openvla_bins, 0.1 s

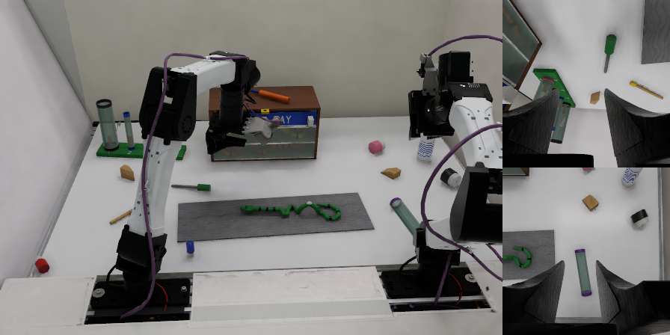R 387 -79 1179, -5 5 100, 100 -3 5, 39. L -91 -61 1345, -7 72 69, -22 66 -72, 56. Camera 822, 0 -84 -55

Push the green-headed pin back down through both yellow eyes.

128 128 128 128 128 128 106 124 135 129 122 128 127 150
